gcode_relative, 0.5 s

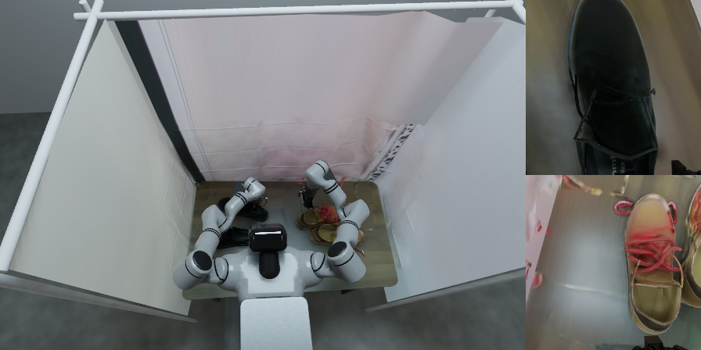R 341 -204 180, 0 0 -100, -97 -22 0, 0. L 409 19 54, 16 -7 -98, 90 -41 18, 46. Camera -189 38 1452, 48 -3 -87, -6 -100 1

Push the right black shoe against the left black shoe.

T2 G91 G1 X-0.4 Y0.8 Z-2.4 A0.2 B0.4 C0.2 S2.1
